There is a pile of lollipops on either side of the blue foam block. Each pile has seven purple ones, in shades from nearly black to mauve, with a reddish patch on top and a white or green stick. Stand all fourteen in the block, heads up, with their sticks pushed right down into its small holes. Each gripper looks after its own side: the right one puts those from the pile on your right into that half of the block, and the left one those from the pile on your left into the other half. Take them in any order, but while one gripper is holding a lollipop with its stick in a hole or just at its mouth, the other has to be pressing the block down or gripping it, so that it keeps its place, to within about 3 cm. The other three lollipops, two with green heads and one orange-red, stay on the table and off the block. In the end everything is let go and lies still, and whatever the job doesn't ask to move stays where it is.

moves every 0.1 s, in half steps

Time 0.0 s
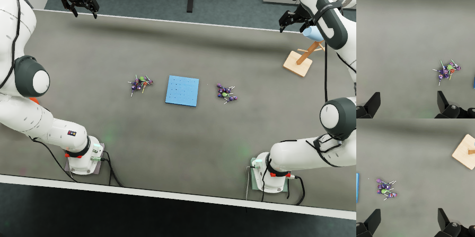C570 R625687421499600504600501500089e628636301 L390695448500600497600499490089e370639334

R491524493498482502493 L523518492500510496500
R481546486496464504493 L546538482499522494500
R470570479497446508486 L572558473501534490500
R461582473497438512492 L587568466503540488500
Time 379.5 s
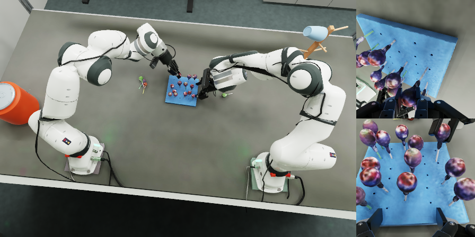C570 R526800407434574512516499599084e622668353 L503785423559566453515548587025e407676371

R507538493 L513508511517516486490
R507538491 L513506511517516486490
R507538491 L513506509509506493490
R507538491 L513506509500496500490
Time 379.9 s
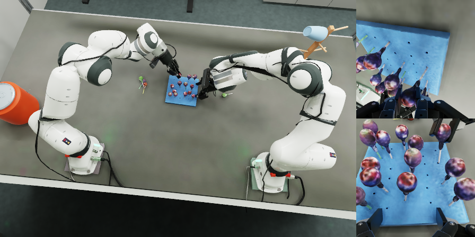C570 R526800407434574512516499599084e622668353 L503785423559566454522542588025e407676371

R507538491 L513506509492490505490
R507538491 L513506509489484507490
R507538491 L513506507494492503490
R507538491 L513506507502500498490
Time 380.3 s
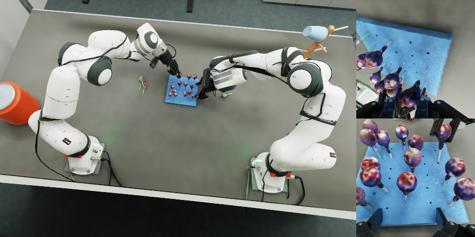C570 R526800407434574512516499599084e622668353 L503785423559566454519545588025e407676371

R507538491 L513506507507506493490
R507538491 L513506507513510489490
R507538493 L513506507505504493490
R507538491 L513506507498496500490
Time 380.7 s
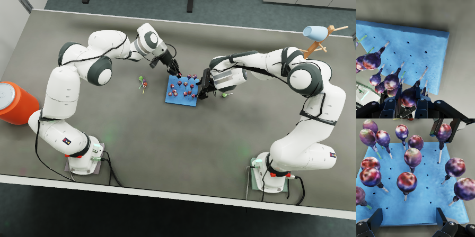C570 R526800407434574512516499599084e622668353 L503785423559566454522542588025e407676371

R507538491 L513506507492490505490
R507538491 L513506507487484509490
R507538491 L513506505489486507490
R507538491 L513506505492490505490
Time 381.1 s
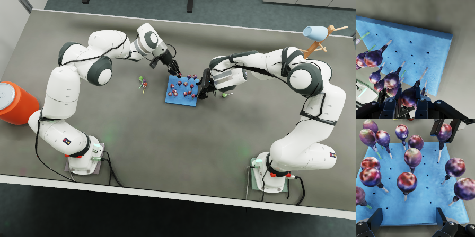C570 R526800407434574512516499599084e622668353 L504785423559566454517545587025e407676371

R507538491 L513506505496494502490
R507538491 L513506505496494502490
R507538491 L513506505496494500490
R507538491 L513506505
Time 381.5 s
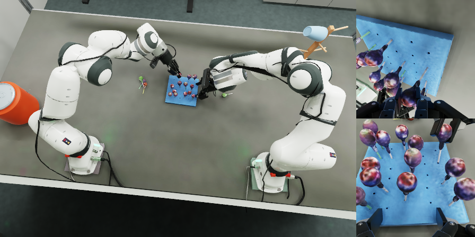C570 R526800407434574512516499599084e622668353 L504785423559566454517546587025e407676371

R507538491 L513506505
R507538491 L513506505
R507538491 L513506505500498498490
R507538491 L512506503502500496490
R507538491 L512506503506504495490
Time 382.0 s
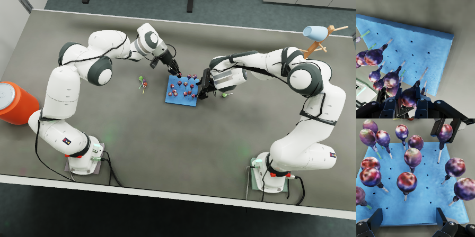C570 R526800407434574512516499599084e622668353 L504785423559566454516546587025e407676371

R507538491 L512506503507506493490
R507538491 L512506503509508491490
R507538491 L510506503511510491490
R507538491 L508506503506504495490
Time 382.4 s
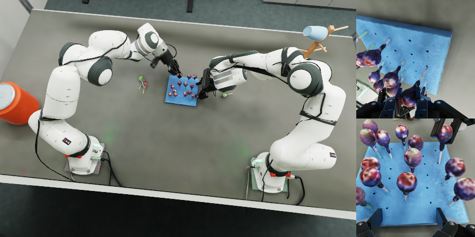C570 R526800407434574512516499599084e622668353 L504785423559566454519544588025e407676371

R507538491 L508506503498496500490
R507538491 L508506503492490505490
R507538491 L508506503489486507490
R507538491 L508506503496494502490
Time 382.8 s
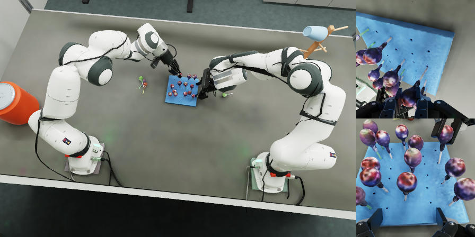C570 R526800407434574512516499599084e622668353 L505785423559566454515547587025e407676371

R507538491 L506506501504502498490
R507538491 L506506501509510493490
R507538491 L506506501515514489490
R507538491 L506506501509508493490
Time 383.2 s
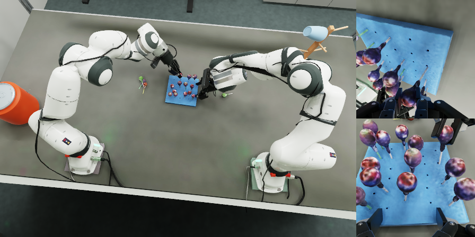C570 R526800407434574512516499599084e622668353 L505785423559566454518545588025e407677371

R507538491 L506506501500500500490
R507538491 L506506501494492505490
R507538491 L506506501489486509490
R507538491 L506506501491488507490
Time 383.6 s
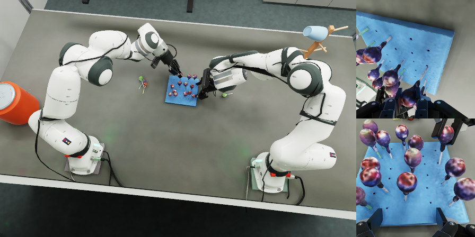C570 R526800407434574512516499599084e622668353 L505785424559566454515547587025e407677371

R507538491 L506506499494492505490
R507538491 L504508500
R507538491 L504508500
R507538491 L504508500
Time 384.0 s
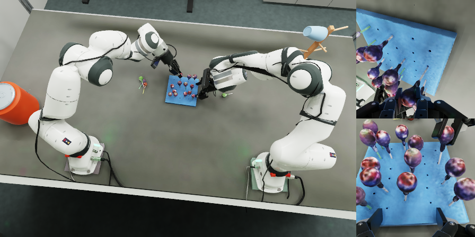C570 R526800407434574512516499599084e622668353 L505785424560566454513549586025e407677371

R507538491 L504506500
R507538491 L504506500
R507538491 L504506500
R507538491 L502490502
R507538491 L500474504498498502490
R507538491 L498462504498496502490
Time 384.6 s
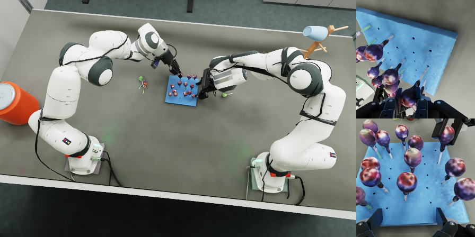C570 R526800407434574512516499599084e622668353 L506784424560566454511550586025e407677371

R507538491 L497452506496496502490
R507538491 L494454505
R507538491 L492460501
R507538491 L490472497
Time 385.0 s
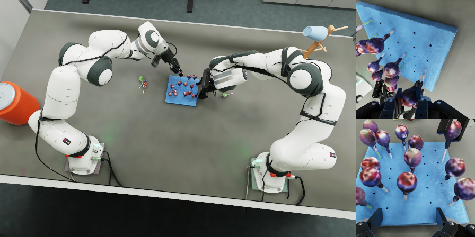C570 R526800407434574512516499599084e622668353 L506782425560566455509550586025e407676371

R507538491 L489480495
R507538493 L489488495
R507538491 L491494493
R507538491 L491496493
R507538491 L491500493
R507538491 L491502493
R507538491 L491504493
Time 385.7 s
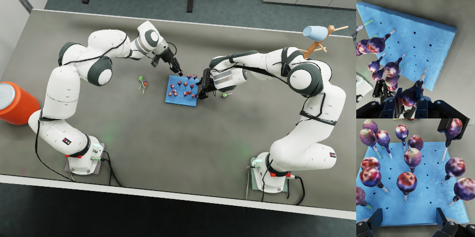C570 R526800407434574512516499599084e622668353 L506782425560566455509550586025e407676371

R507538491 L493506493
R507538491 L493506493
R507538491 L493506493
R507538491 L493506495
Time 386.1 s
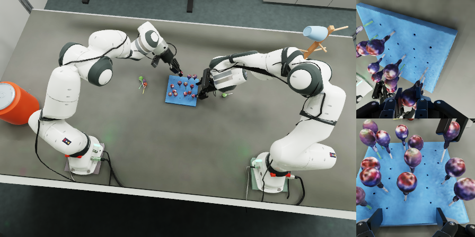C570 R526800407434574512516499599084e622668353 L506783425560566455509551586025e407676371

R507538491 L493506495
R507538491 L494506497
R507538491 L496506496
R507538491 L496506496
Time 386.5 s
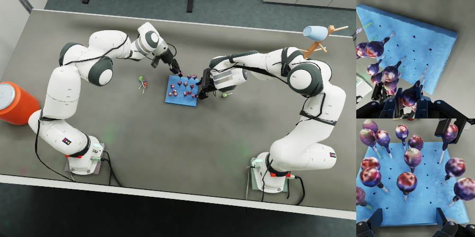C570 R526800407434574512516499599084e622668353 L506784425560566454509551585025e407677371

R507538491 L496504498
R507538491 L496504498
R507538491 L496504498
R507538491 L496506500
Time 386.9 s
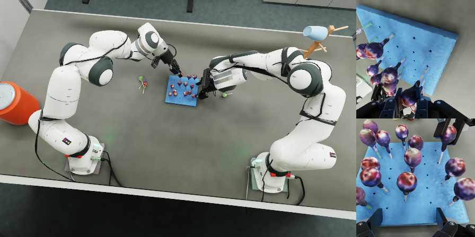C570 R526800407434574512516499599084e622668353 L505785424560566454509552585025e407677371

R507538491 L496504500
R507538491 L498504500
R507538491 L498504500
R507538491 L496504500
R507538491 L498504500
R507538491 L498504500
R507538491 L496504500
R507538491 L496504500
R507538491 L496504500500498500490
R507538491 L494504501496496502490
R507538491 L494504501494492505490
R507538491 L494504501491490507490
R507538491 L494504499491490507490
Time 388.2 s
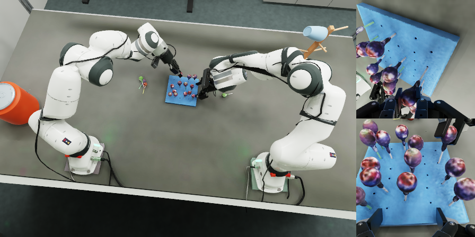C570 R526800407434574512516499599084e622668353 L505785425560566454504554584025e407677371

R507538491 L494504499491488509490
R507538491 L494504499496498502490
R507538491 L494504497504506498490
R507538491 L494504497509512493490
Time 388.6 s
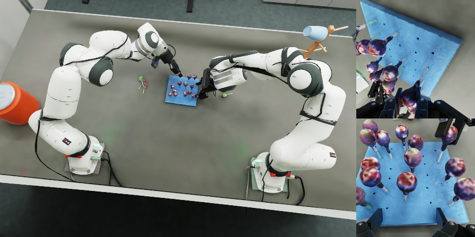C570 R526800407434574512516499599084e622668353 L505785425560566454502556583025e408677371

R507538491 L494504497515516491490
R507538491 L492504499507510493490
R507538491 L492502501500502500490
R507538491 L492502501494494505490
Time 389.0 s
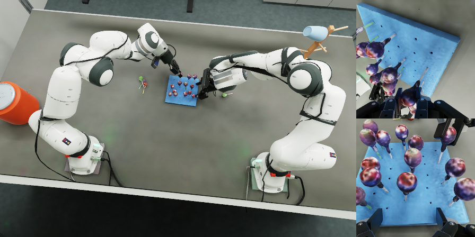C570 R526800407434574512516499599084e622668353 L505785425560566454505554584025e408677371

R507538491 L492500501491490507490
R507538491 L494500501496496502490
R507538491 L492500501504504498490
R507538491 L492500501509510493490
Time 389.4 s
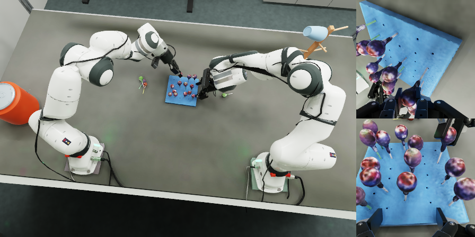C570 R526800407434574512516499599084e622668353 L505785425560566454502556583025e408677371

R507538491 L492500501513516491490
R507538491 L492500501513514491490
R507538491 L492500501509512493490
R507538491 L492500503508508495490
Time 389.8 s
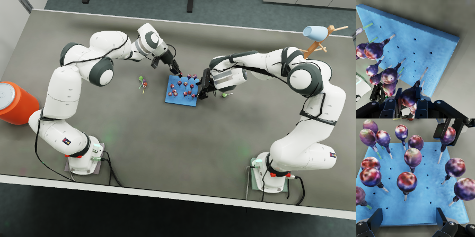C570 R526800407434574512516499599084e622668353 L505785424560566454507553585025e408677371

R507538491 L492500503506506495490
R507538491 L492500503506506497490
R507538491 L492500503506506497490
R507538491 L492500503506506497490
R507538491 L492500503506506497490
R507538491 L492500503506506497490
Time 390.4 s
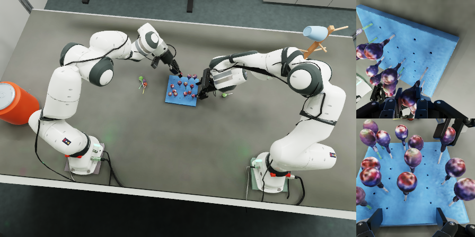C570 R526800407434574512516499599084e622668353 L505785424560566454508552585025e408677371

R507538491 L492500503504504498490
R507538491 L492500503
R507538491 L492500503
R507538491 L492500503
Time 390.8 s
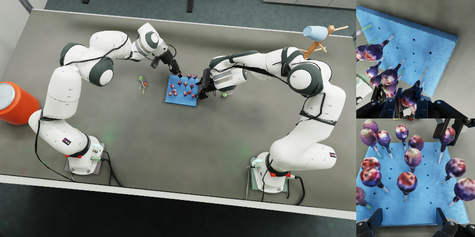C570 R526800407434574512516499599084e622668353 L505785424560566454509551585025e408677371

R507538491 L492500503
R507538491 L492500503
R507538491 L492500503
R507538491 L494500503
R507538491 L494498503
R507538491 L496498502
R507538491 L496498502
R507538491 L498502498
R507538491 L499506494
R507538491 L499506494
R507538491 L499512494
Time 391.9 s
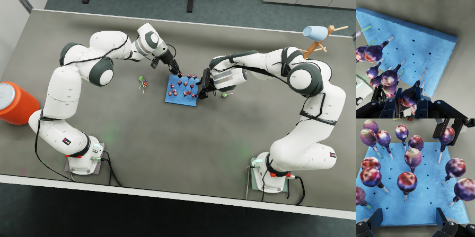C570 R526800407434574512516499599084e622668353 L505785424560566454510551586025e408677371

R507538491 L499516494
R507538491 L499520494
R507538491 L499524494
R507538491 L499524494
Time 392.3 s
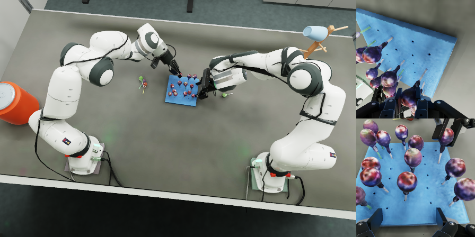C570 R526800407434574512516499599084e622668353 L505786424560566454510551586025e408678371

R507538491 L499520494
R507538491 L502516496
R507538491 L502512496
R509538491 L502510496
R507538491 L502510496
R507538491 L502510496
R507538491 L502510496
R507538491 L502512496504502498490
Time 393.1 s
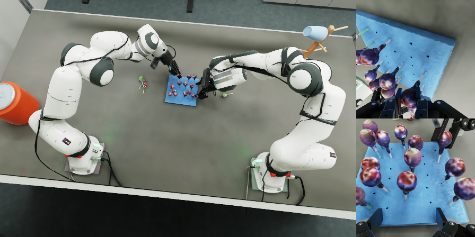C570 R526800407434574512516499599084e622668353 L504787424559566454510550586025e408678371

R509538491 L504514496506506495490
R509538491 L504514496500498500490
R509538491 L504514498491488507490
R509538489 L506514497494492505490
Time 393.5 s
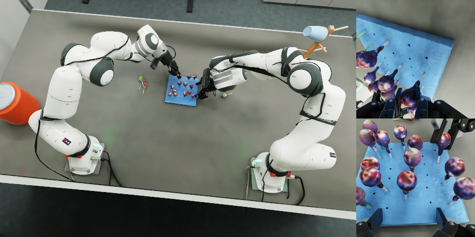C570 R526800407434574512516499599084e622668353 L504788424559566454511550586025e408678372

R509538489 L506516497498496502490
R509538489 L504516498
R509538491 L504516498
R509538491 L504514498
R509538489 L504514498
R509538489 L504514498
R509538489 L504514498
R509538491 L504514498
R509538489 L504514498
R509538489 L506512497498498500514
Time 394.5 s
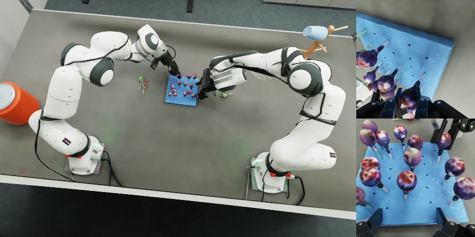C570 R526800407434574512516499599084e622668353 L504788424559566454511550586025e408678372

R509538489 L504508498498498500508
R509538489 L494492505498498500508
R509538489 L487474509
R509538491 L472444519500500500500
